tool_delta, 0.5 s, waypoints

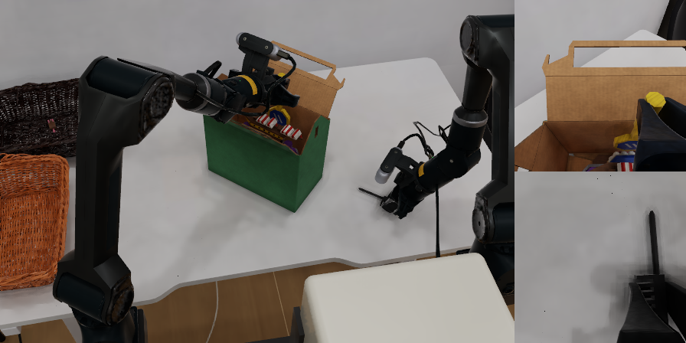R 292 976 724, -37 91 21, 48 -1 88, 23. L 46 740 844, 47 46 75, 85 0 -53, 15. Camera 989, 0 77 64, 100 0 0

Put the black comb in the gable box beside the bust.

R495495502502497500477 L506499501500504500519
